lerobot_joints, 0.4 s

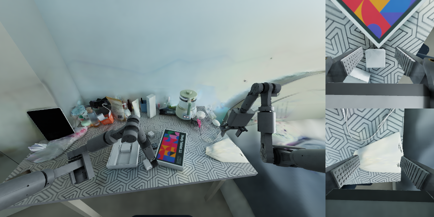R joints -59 80 120 -106 19 140 -2, 511 -412 117, 3 0 -100, 0 -100 0, 81. L joints 33 103 -46 -96 -44 109 -26, 393 57 51, 7 -17 -98, -87 -50 2, 68. Torso joints 26. Base. Camera 55 0 650, 81 0 -58, 0 -100 0
{"right_j1.pos": -59.5, "right_j2.pos": 80.0, "right_j3.pos": 119.7, "right_j4.pos": -106.2, "right_j5.pos": 18.6, "right_j6.pos": 139.6, "right_j7.pos": -2.0, "right_grip.pos": 100, "left_j1.pos": 32.9, "left_j2.pos": 102.6, "left_j3.pos": -46.5, "left_j4.pos": -95.6, "left_j5.pos": -43.6, "left_j6.pos": 108.9, "left_j7.pos": -26.1, "left_grip.pos": 85, "t1.pos": 26.0, "forward.pos": 0.0, "left.pos": 0.0, "turn_left.pos": 0.0}

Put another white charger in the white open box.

{"right_j1.pos": -59.5, "right_j2.pos": 80.0, "right_j3.pos": 119.7, "right_j4.pos": -106.2, "right_j5.pos": 18.6, "right_j6.pos": 139.6, "right_j7.pos": -2.0, "right_grip.pos": 100, "left_j1.pos": 33.9, "left_j2.pos": 100.8, "left_j3.pos": -43.3, "left_j4.pos": -94.7, "left_j5.pos": -43.3, "left_j6.pos": 105.1, "left_j7.pos": -26.4, "left_grip.pos": 87, "t1.pos": 26.0, "forward.pos": 0.0, "left.pos": 0.0, "turn_left.pos": 0.0}
